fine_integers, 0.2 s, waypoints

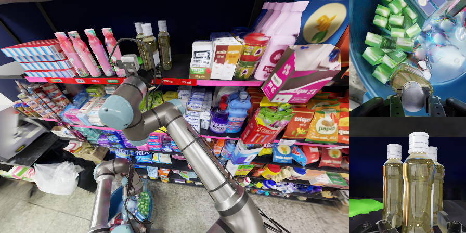R 558 177 1590, 100 1 0, 1 -100 1, 68. L 331 605 280, 0 0 -100, -41 91 0, 34. Camera 80 -16 1773, 69 16 -70, 15 -99 -8
55789,17682,159017,-22206,-196,-22149,6770,33095,60499,28004,6569,-30671,47,3392

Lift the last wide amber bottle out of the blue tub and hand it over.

54791,17628,159215,-22177,-177,-22155,6810,33177,60611,30123,6573,-30689,18,4
